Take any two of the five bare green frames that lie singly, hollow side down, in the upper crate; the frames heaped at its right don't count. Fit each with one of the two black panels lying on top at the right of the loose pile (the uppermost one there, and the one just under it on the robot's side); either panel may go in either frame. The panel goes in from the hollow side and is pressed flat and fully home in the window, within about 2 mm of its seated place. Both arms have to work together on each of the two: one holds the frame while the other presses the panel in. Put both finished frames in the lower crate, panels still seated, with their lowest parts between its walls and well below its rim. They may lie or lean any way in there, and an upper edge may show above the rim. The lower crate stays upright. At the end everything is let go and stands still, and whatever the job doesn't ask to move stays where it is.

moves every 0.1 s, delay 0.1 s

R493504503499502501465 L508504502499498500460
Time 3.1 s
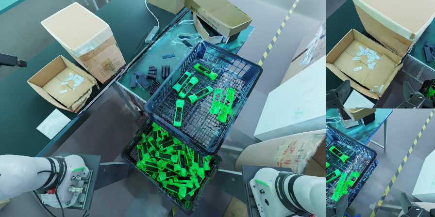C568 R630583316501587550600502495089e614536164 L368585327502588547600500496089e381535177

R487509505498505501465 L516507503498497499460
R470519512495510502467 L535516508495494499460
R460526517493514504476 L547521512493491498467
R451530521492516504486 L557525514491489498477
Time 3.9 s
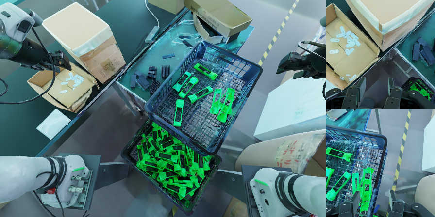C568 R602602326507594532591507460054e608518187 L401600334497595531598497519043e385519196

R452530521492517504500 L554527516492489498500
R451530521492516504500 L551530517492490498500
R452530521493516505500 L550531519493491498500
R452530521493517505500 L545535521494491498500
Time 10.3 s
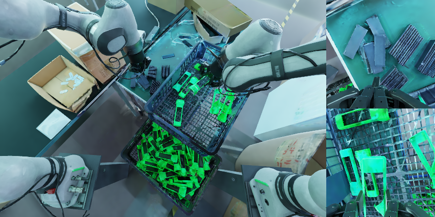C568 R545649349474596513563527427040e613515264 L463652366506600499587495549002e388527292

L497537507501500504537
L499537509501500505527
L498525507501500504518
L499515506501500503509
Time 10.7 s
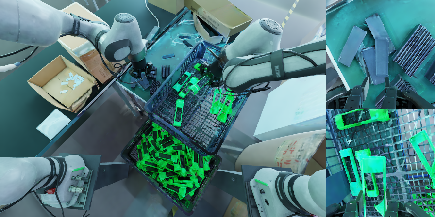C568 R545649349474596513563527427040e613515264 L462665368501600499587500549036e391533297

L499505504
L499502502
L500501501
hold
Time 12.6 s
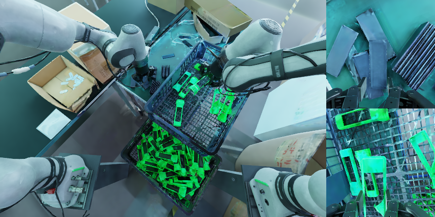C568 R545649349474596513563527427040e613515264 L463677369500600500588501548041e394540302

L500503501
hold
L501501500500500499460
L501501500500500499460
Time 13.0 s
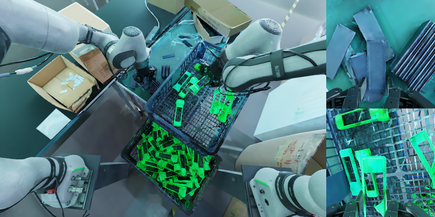C568 R545649349474596513563527427040e613515264 L463678370499600500588501548039e395541303

L500501500500500499463
L500501499500500499470
L500501499500500500470
L499501499499500500470
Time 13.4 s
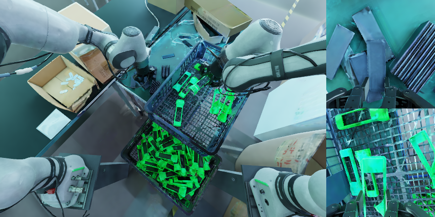C568 R545649349474596513563527427040e613515264 L463678370500600500588500548030e395541303

hold
R497493500502498503490 L500496499
R494486500503495506490 L500491499
R490474499506492511490 L500477499
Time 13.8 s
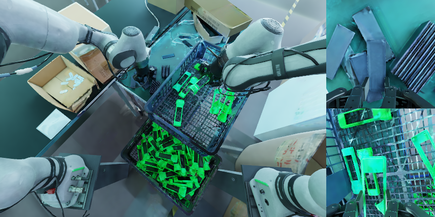C568 R544647349471595514564530429040e613515263 L463678370500600500587500548030e395541303

R492478498506493509490 L499479500
R491475497507492511490 L499475498
R491480497505493509490 L500488498
R487467500508490514490 L500474496500502498490
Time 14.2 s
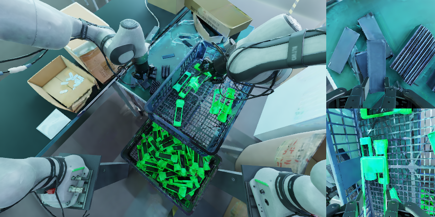C568 R540637349457588518566545440040e619513258 L463670370500600500587500548030e394537300

R491477499506492510490 L500480496
R488466499508491515490 L499469494500502498490
R484460496511486518490 L501461490499504497490
R479445498513484524490 L501447487498506495490
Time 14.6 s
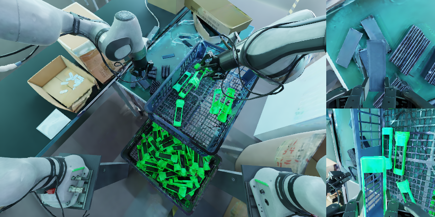C568 R534625348439577519565562456040e634516258 L464661368503600500589497545030e391531295

R486452498512485523490 L498444485498506495490
R482456496512487522490 L500449485498506494490
R480457497511490523490 L502451485498507493490
R483460498510491525490 L501448485498507494490
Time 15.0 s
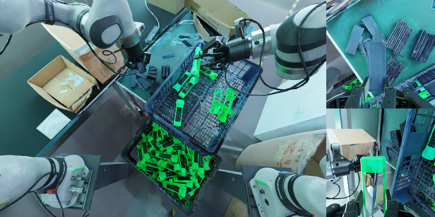C568 R527604346414548514546587481040e662535265 L464639364511599497592491537030e387521283

R485465498509492526490 L500447485498507494490
R485467499508494527490 L501448484498507494490
R485470500506496527490 L501448485499506494490
R485472500505497528490 L501448485499506495490
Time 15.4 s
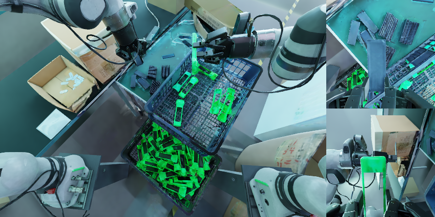C568 R520586345400506507506600497040e676572275 L465615358520598494595482527030e386513268

R486476500504499529490 L502448485498507494490
R487478499503500530490 L501448485498507494490
R488480499502500530490e483537513 L501449486498507494490
R489476500502500531490 L501448485498507494490
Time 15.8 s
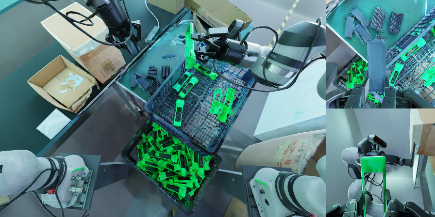C568 R515579343404471505471596501040e675602281 L466596353527596491595476519030e388509257

R489470503502502535490 L502448485498507494490
R486478502501502536490e469502529 L500449486499507494490
R485484502501501531490 L505451485499506495490
R487486500502500525490 L509454485498506495490
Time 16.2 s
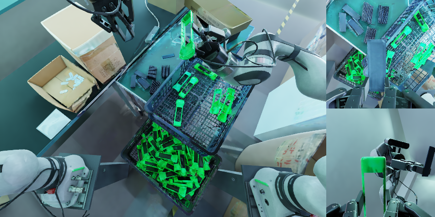C568 R512567343428431505431572503040e666603288 L467575348533593486594468511030e389508250

R491487499501500519490e469499522 L515458485498506495490
R493493500500500516490e472496519 L519462486498506494490
R494497499500499510490 L527466486499506495490
R495499500500499506490 L530469486499506496490
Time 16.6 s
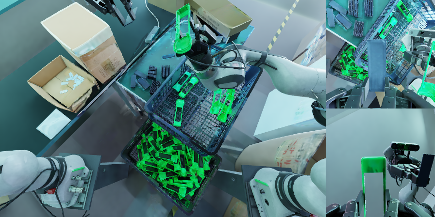C568 R509561342451413503413549504040e654603297 L475557341540590481592460502030e389508251

R498503500e494485506 L536472487499505496490
R499503499e497476506 L537475487499504496490
R497502499 L537481488499504497490
R496501499 L536485489499504498490
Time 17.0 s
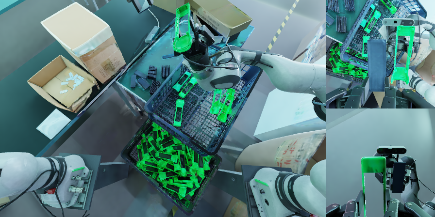C568 R509561342453412503412547504040e651599299 L488548337543587478589455497030e389509257

R498506499e496485504 L530495492499503498490
R498506499e494476505 L525503494
R498500499 L517513497
R498498500 L515517497
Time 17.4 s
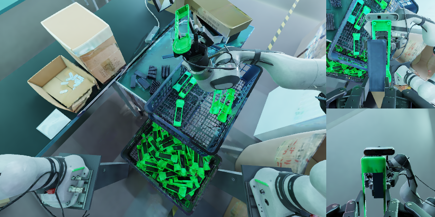C568 R508561342453412502412547504040e650592301 L500548334545586475588453495030e391511264

R501504501e495480503 L510517499
R501503499e493472503 L508513499
R499497500 L506507498
R498496501 L504504498
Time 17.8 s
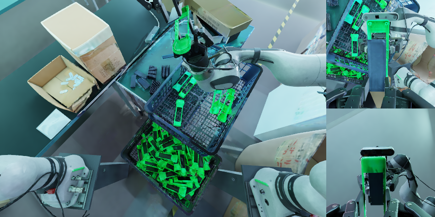C568 R508561342453412503412547504040e649588301 L503553334545586475588453495030e391512264

R502504502 L502501499
R502503500e497488501
R500497498e496484501
R498498500
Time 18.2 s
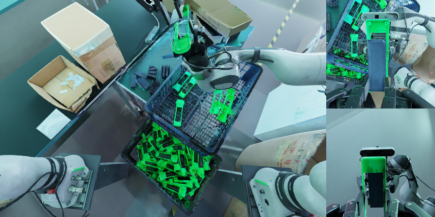C568 R509562342453412503412547503040e648586302 L504554334545586475588453495030e391512265

hold
R501502501
hold
hold
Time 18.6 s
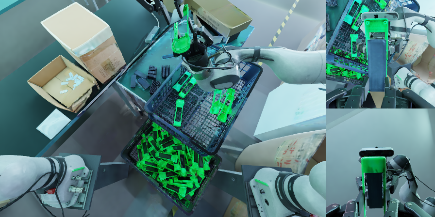C568 R509562342453412504412547504040e647584302 L504554334545586476588453495030e391512265

hold
hold
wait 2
L501503502500501500490
L502506504
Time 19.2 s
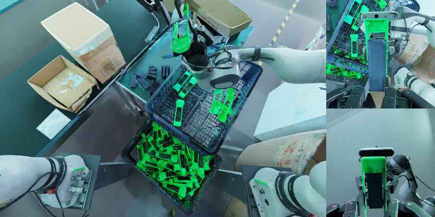C568 R508561342453412503412547504040e647583302 L504554334544586476588453495030e391512265

L504509506
L505509506
L505507503
L504506501
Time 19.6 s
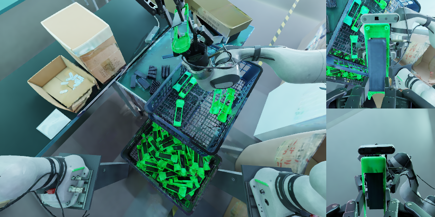C568 R508561342453412503412547504040e647583302 L506557335544586475588453494030e392513267

L502504501
L502504501
L501502501
hold
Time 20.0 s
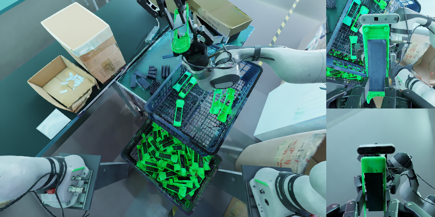C568 R508561342453412503412547504040e647583302 L507559336544586475588453494030e392513268

hold
hold
L500500500500501499514
L500500500500501499511
L500500500500500499511
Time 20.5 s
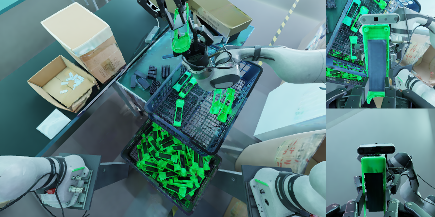C568 R509561342453412503412547504040e647583302 L507559336544586475588453494030e392513268

L500499500500500500510
L498498500501500500461
L497495501501499500460
L498497506505497500463
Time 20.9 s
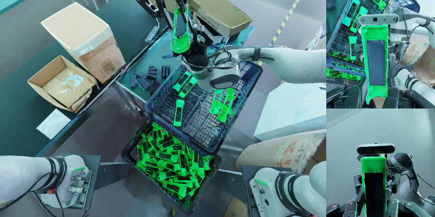C568 R508561342453412503412547503040e647583302 L507558336545586476588452494032e392513267

L500501510508495500473
L502504511510494500483
L502504511510494499493
L501503510508495499500
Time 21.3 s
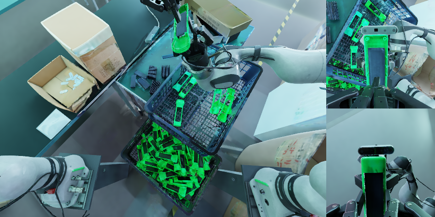C568 R508561342453412503412547503040e647583302 L507558340547588489588453494000e392511262

L500503509507495500500
L502506504503498500500
L504509501
L506511500
